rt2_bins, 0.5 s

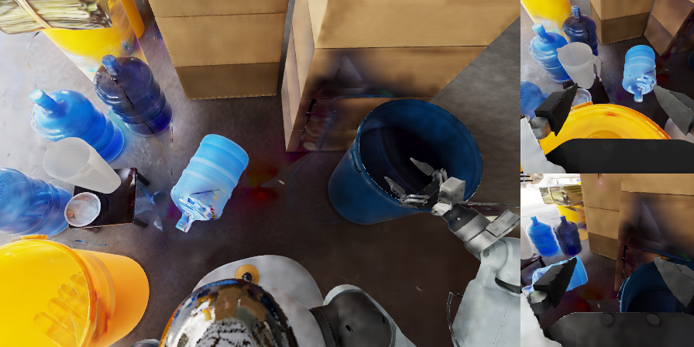R 299 -461 735, 90 36 -25, 37 -93 0, 92. L 295 575 730, 70 -39 -59, -48 -88 2, 92. Camera 141 -37 1352, 33 -9 -94, -22 -98 2

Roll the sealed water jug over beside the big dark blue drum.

0 153 150 112 125 138 110 36 128 128 128 128 128 128 120
